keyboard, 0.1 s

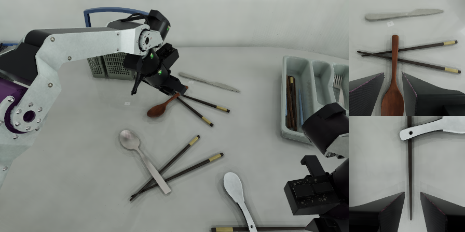R 245 427 147, -1 100 3, -2 -3 100, 26. L -22 407 501, 31 88 37, 77 0 -64, 25. Camera 467, 0 72 70, 100 0 0

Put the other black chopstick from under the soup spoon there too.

R> f6 s1
